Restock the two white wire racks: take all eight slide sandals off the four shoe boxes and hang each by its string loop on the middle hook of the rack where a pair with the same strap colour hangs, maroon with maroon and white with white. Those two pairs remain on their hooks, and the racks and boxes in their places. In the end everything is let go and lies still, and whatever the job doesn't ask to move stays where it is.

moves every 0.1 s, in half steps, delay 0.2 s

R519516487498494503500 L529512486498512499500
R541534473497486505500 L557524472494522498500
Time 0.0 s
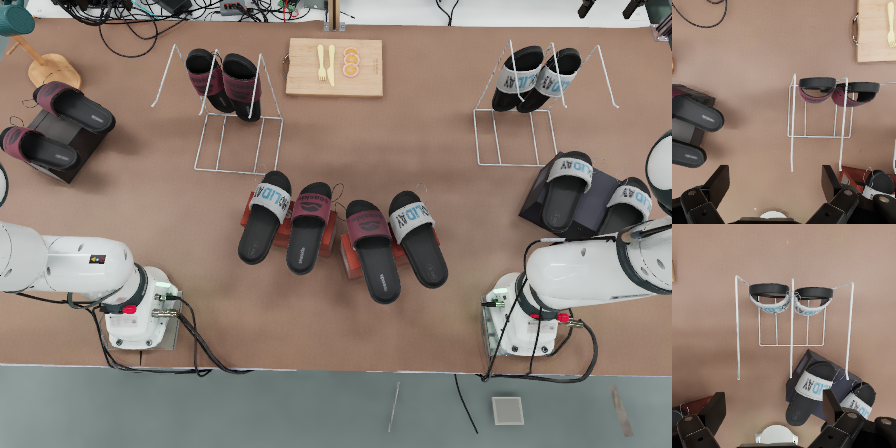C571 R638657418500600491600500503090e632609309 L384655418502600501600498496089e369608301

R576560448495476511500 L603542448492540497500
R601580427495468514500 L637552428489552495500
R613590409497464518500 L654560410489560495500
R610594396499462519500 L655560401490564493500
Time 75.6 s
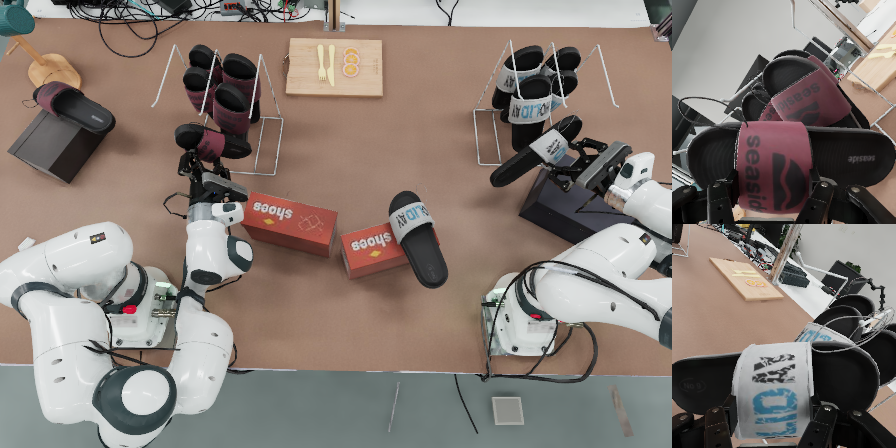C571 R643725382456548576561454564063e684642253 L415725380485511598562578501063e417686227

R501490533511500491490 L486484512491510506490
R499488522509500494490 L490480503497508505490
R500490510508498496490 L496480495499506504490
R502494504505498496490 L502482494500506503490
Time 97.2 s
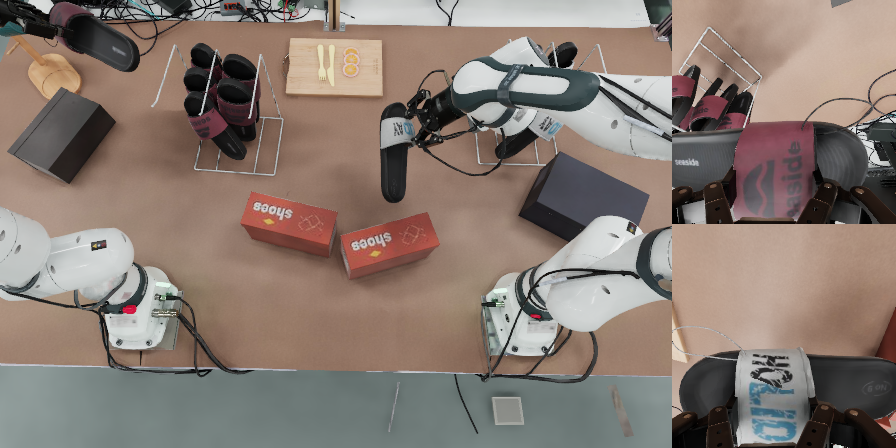C571 R544721390440580502521518404060e633608300 L341683436556574538431515571067e359610306

R553534505526522511490 L691460441552496493490
R557530499524522507490e518500485 L687470433549496496490
R564522489525522503490e526500477 L682478423547496499490
R572514482524522500490 L675484415545494502490
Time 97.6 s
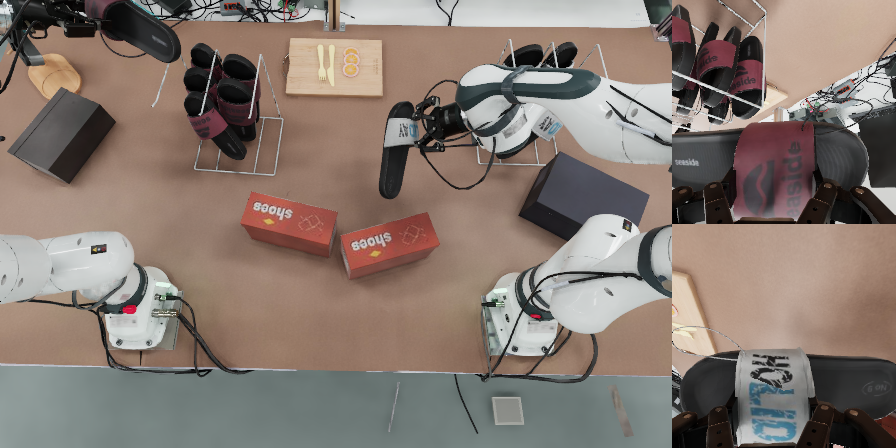C571 R548727393434573519510533406060e633608301 L370673434562556555433500575067e366608287

R580504473522522496490 L666488404541494507490
R587494466522522493490 L657492395539492510490
R598480459523524492490 L645496385537492517490e487548369
R607472453522526489490 L635498378536492518490e489550377
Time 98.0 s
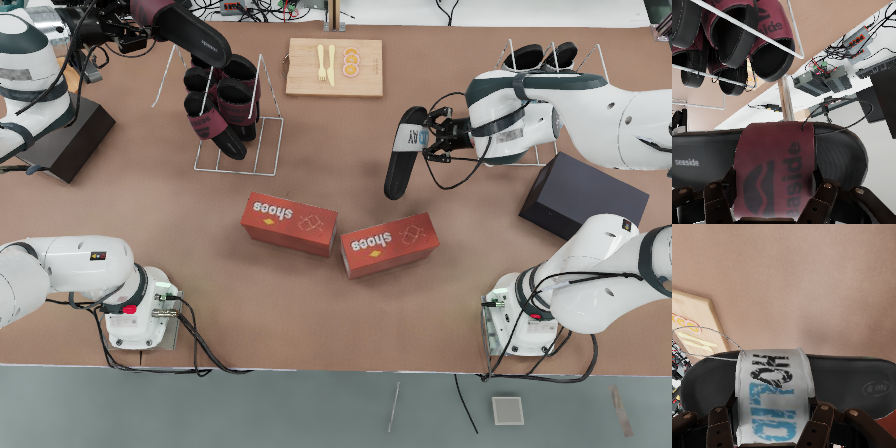C571 R555732393438571532501542409060e633608301 L396669429562544565434485573067e369610273

R620460445520528485490 L623506367533490523490
R630452440520528482490 L612512359530490526490
R640446437518528478490 L593524350529486532490
R645444436519528477490 L578532347530484538490
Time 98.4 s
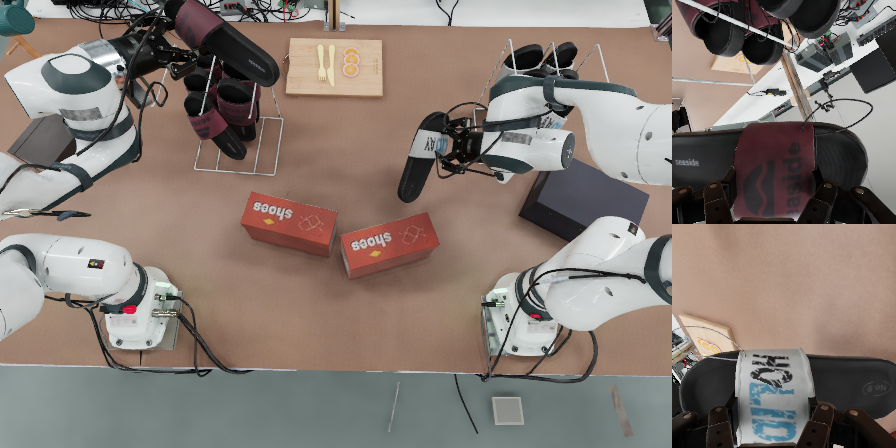C571 R568732389448572546494551414060e638608294 L424666415559534573435467569067e370615259

R649444441517528475490 L552552343529482545490
R650446447517526475490 L528566346530478551490
R652450458517524475490 L488594364529474560490
R653454466516524477490 L458614382528470564490
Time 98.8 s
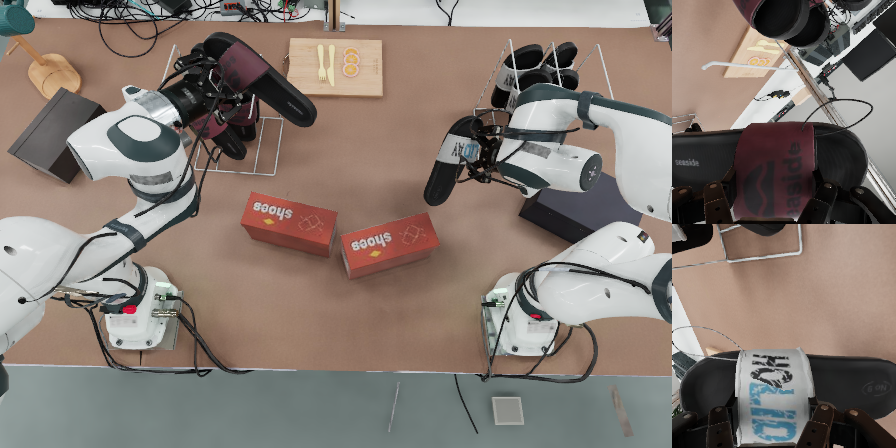C571 R589726381467575557489557419060e644610276 L450671390551535579442446562067e375624244

R648458477517522480490 L421636425523468568490
R643460488517518480490 L394648462519464570490
R628466500515514482490e500542414 L373640503514464566490
R616470506514512483490e486532429 L360632528511462564490
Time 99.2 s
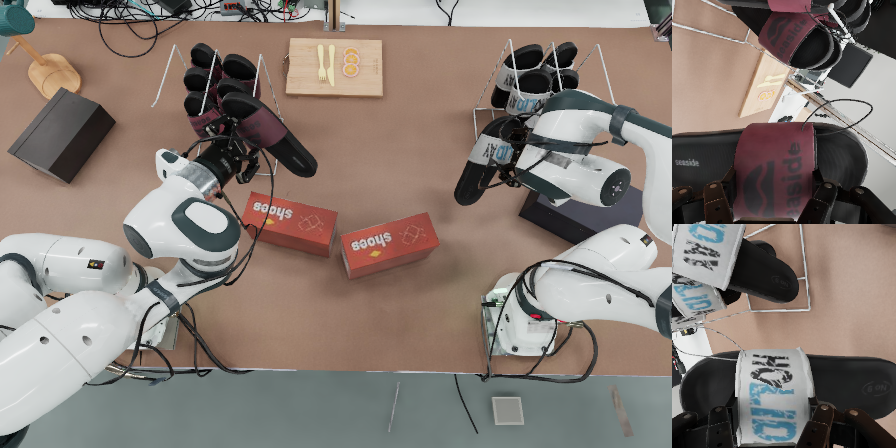C571 R608720378484575564487563423060e649615263 L454691368534541585460424552067e382634234

R598476513512510486490 L367604546509464553490
R579482517510510490490 L378582551508468545490
R551486521506506495490 L408540555508474530490
R532486527507502497490 L428506557511480520490
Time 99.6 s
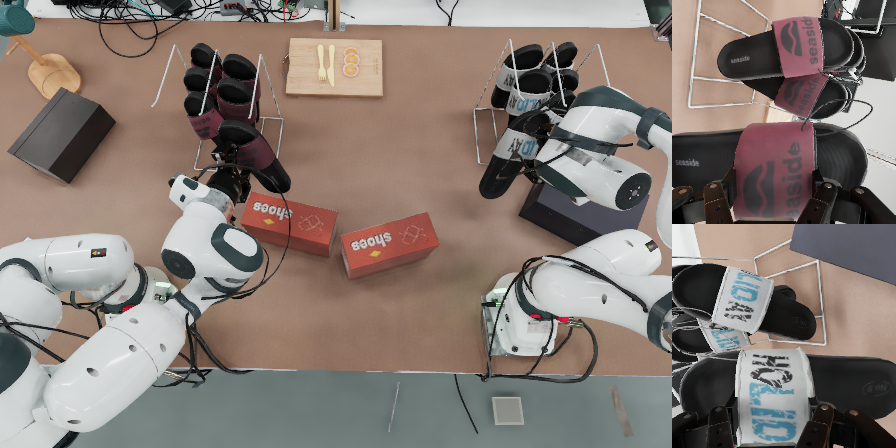C571 R623717381494572569488568427060e647618256 L443714369512546588480414547067e396640234

R521490522 L442480545512484514490
R518496515e480494503 L446472531512488511490
R519502508 L449470520512492511490
R519504504 L448472515512492511490
